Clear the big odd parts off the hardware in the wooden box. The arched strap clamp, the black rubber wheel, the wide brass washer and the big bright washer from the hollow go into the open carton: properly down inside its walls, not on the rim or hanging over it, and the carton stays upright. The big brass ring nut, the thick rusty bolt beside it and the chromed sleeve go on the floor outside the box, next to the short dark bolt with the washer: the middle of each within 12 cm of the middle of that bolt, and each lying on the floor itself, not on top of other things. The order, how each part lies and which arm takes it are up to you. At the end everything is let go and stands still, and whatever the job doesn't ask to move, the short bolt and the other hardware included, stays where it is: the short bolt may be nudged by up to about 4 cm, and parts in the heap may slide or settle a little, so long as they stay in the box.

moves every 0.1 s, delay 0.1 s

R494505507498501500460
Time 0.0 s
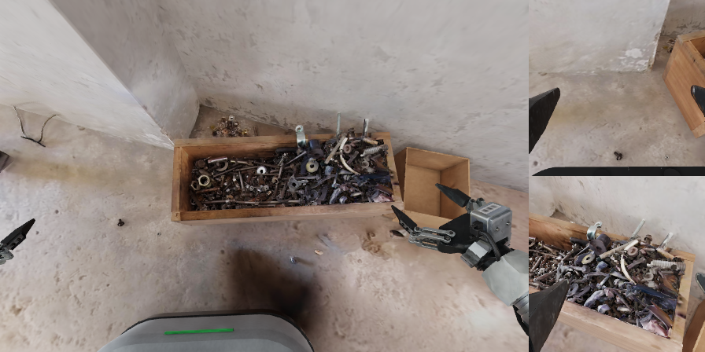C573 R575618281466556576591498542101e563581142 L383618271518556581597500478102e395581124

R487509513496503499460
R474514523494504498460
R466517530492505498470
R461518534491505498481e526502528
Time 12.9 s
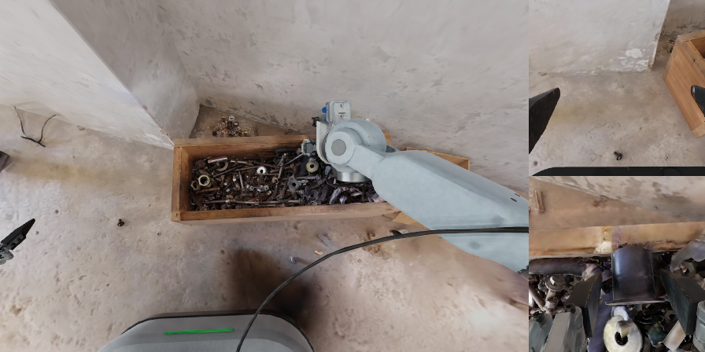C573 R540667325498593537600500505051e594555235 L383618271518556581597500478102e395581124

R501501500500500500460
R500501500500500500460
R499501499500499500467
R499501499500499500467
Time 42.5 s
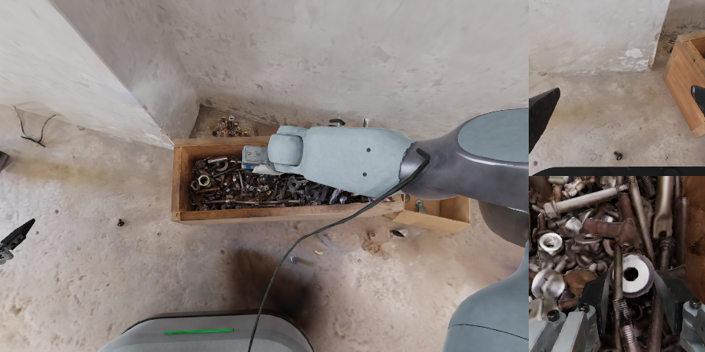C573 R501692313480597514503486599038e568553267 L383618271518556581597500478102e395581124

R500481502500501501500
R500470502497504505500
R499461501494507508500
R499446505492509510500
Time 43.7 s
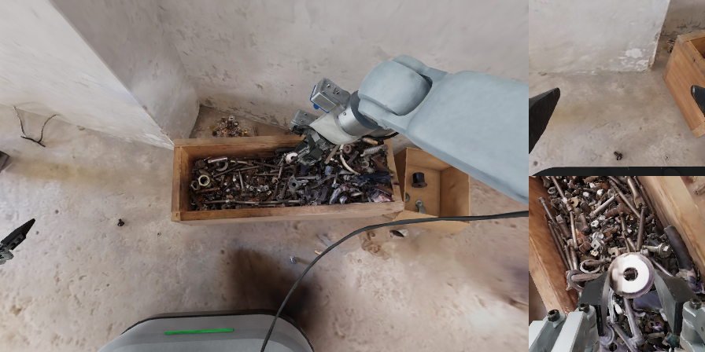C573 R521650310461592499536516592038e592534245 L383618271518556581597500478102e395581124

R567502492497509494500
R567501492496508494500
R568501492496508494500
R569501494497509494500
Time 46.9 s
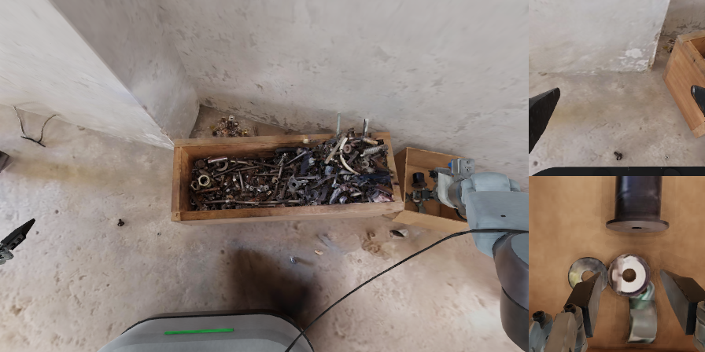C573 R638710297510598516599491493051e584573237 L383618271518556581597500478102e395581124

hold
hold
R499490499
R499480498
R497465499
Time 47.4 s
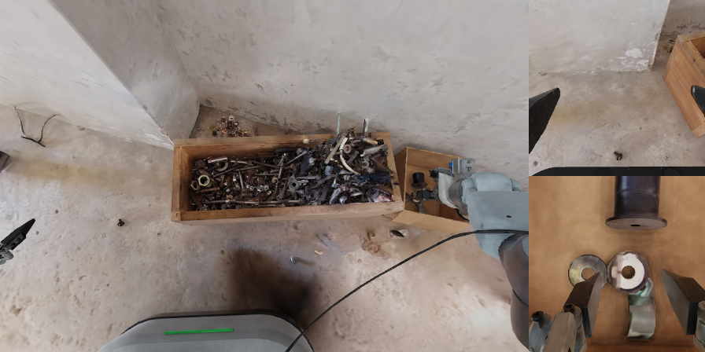C573 R639707296511598515599490493051e587570236 L383618271518556581597500478102e395581124

R492457499
R489451501
R488449500
R489448501
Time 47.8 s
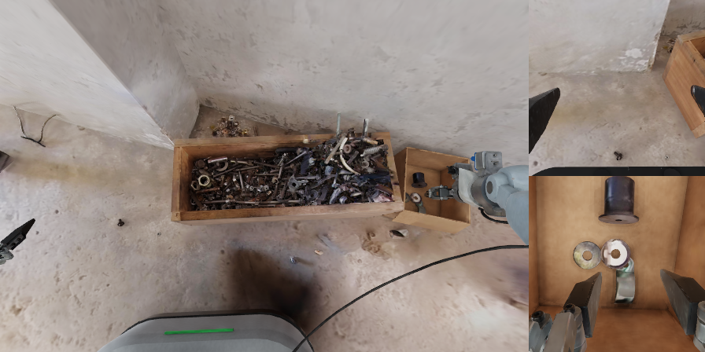C573 R639690294511598515599490493051e598552226 L383618271518556581597500478102e395581124

R491447501
R491453501
R493457502
R494470502
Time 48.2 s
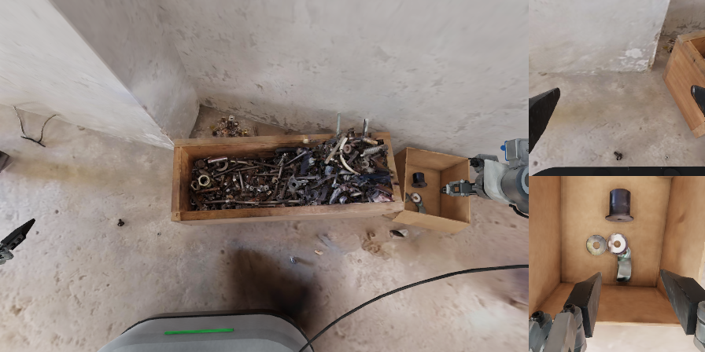C573 R637670293510598514599491493051e604539216 L383618271518556581597500478102e395581124

R497480503
R498491501
R500497500
hold
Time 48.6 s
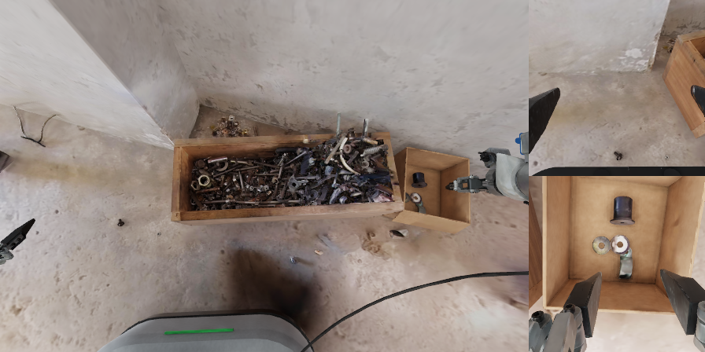C573 R636663293510598516599491494051e605535212 L383618271518556581597500478102e395581124

hold
hold
hold
L508504504498500498472
L516509508496499497472
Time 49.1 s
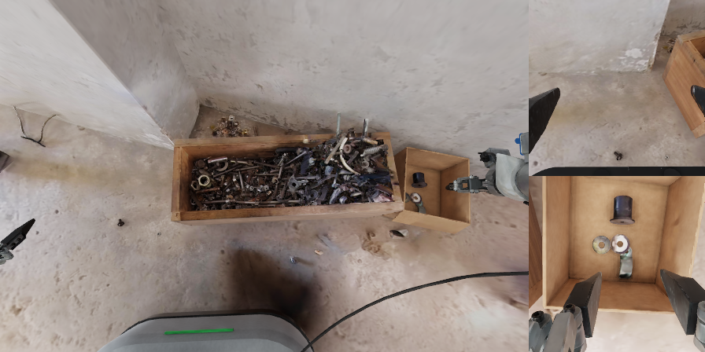C573 R636663293510598516599491494051e605535212 L383619271518557580598500478098e394582124

L531514516494499494479e480510514
L541518521493498492494e459505520
L552523525491499491500
L558527526488499489500
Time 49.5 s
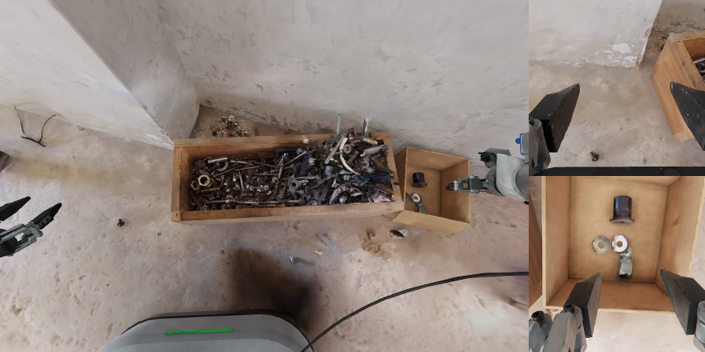C573 R636663293510598516599491493051e605535212 L394625278520562576598489483074e383585132

L559531525487499489500e423503570
L558532526487499490500e453520576
L558528527488500491500
L557524530489499493500
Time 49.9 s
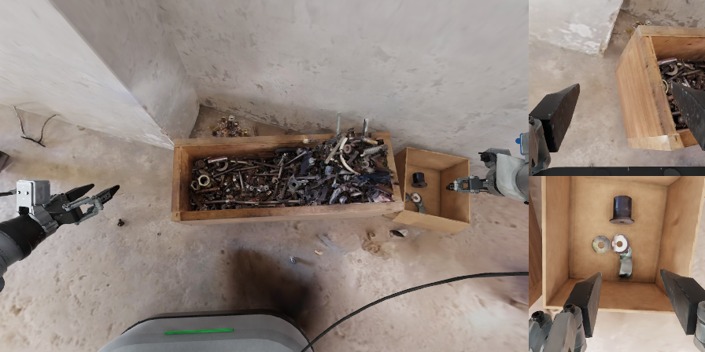C573 R636663293510598516599491493051e605535212 L417637288528571564595471490074e358588158

L557522532491501501500e506534584
L558521532492503507500e513529592
L559518532493504510500
L559517532493505510500
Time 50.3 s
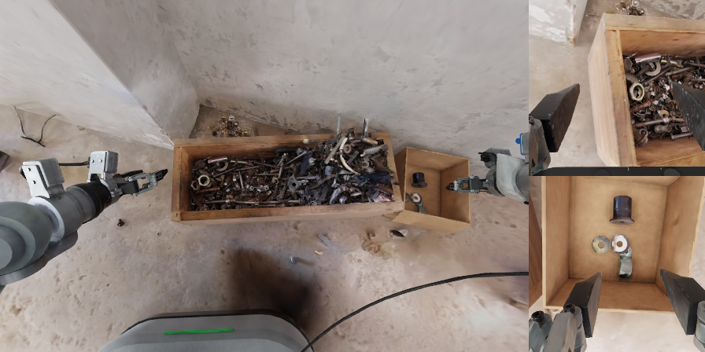C573 R636663293510598516599491493051e605535212 L439646300526580554596473495074e363602191

L557520532492505510500e542510586
L550524533492503512500
L538532527493499511500
L527540520493496509500e538496544
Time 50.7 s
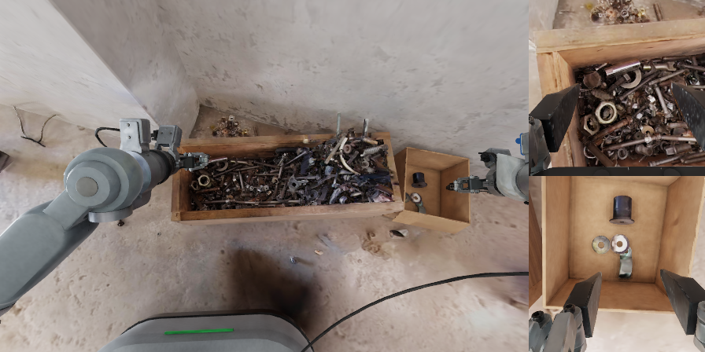C573 R636663293510598516599491493051e605535212 L461654313516589544599486493074e382608221

L509548514494493509500e524492534
L500548513496492510500
L498547507496492508500
L498543505496493506500
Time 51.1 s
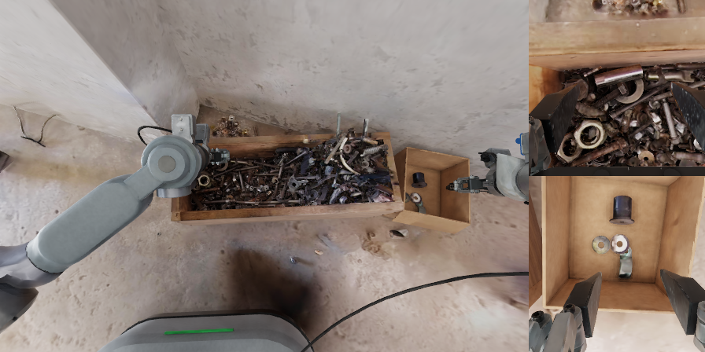C573 R636663293510598516599491493051e605535212 L466670318503592539600496502074e393607232

L496530504497495505500e507491518
L496520502498496504500e499488521
L496507504
L498503501
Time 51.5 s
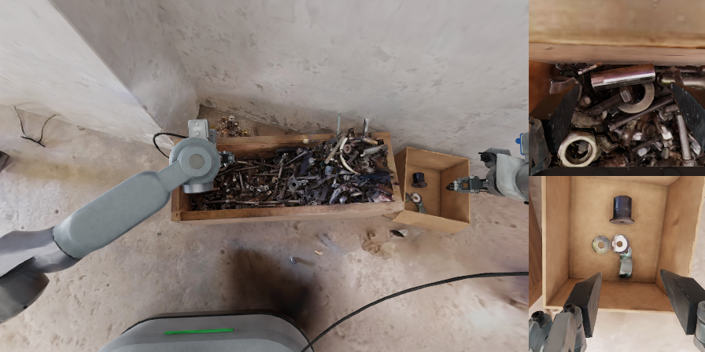C573 R636663293510598516599491493051e605535212 L466683320493594535599503510074e399605238

L500500500
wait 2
L501502500
L502505500
L501507500e494492510
L501505499e491489513
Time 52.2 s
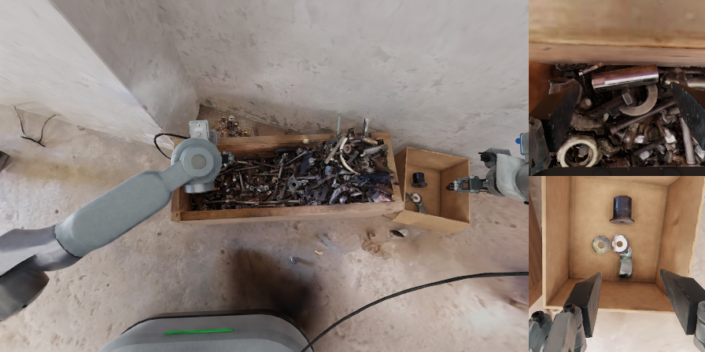C573 R636663293510598516599491493051e605535212 L466684319493594534599503510074e399604239

L497503503
L499504503501501500500
L499505502
L498506502e496493509
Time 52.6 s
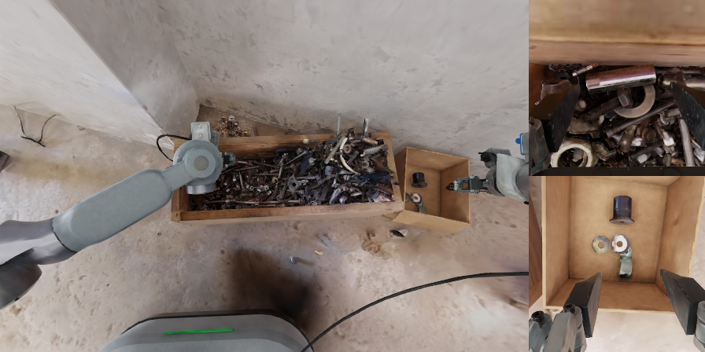C573 R636663293510598516599491493051e605535212 L466686320494593535600503509074e397602243

L498507502e496491510
L497505504
L498505502
L498506502
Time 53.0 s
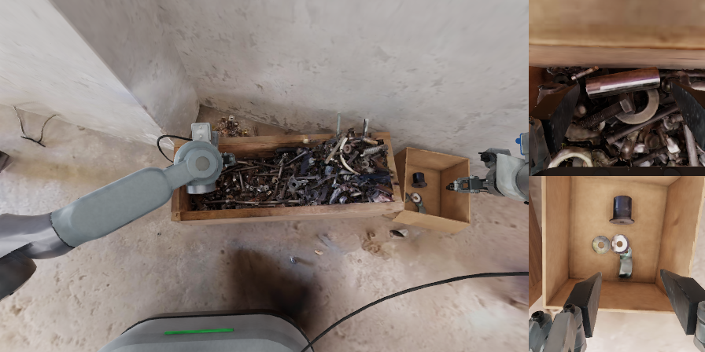C573 R636663293510598516599491493051e605535212 L466688321494593535600503509074e396600245

L499505502
L500503501500500500460e499496506
L500501500500500500460e499496505
L500500500500500500460
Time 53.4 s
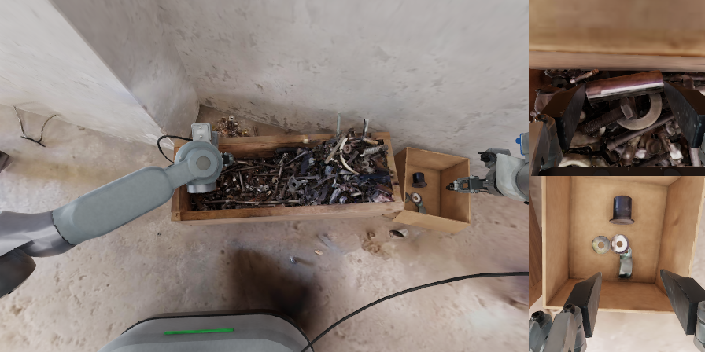C573 R636663293510598516599491493051e605535212 L466689322494593535599503510063e396599246

L500500500500500500460
L500500500500500500460
hold
L500494499
L500487498
